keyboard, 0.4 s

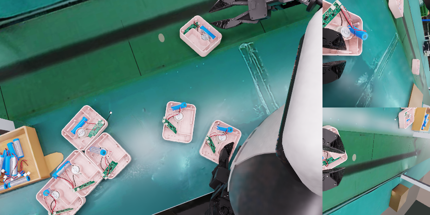R 160 788 429, -83 55 4, -16 -31 94, 29. L 241 903 38, 38 53 76, 89 0 -45, 20. Camera 943, 0 98 18, 100 0 0

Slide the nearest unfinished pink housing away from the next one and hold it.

R> d9 f5 s24 i8 q14 l1 x1 L> d1 f4 w2 x20
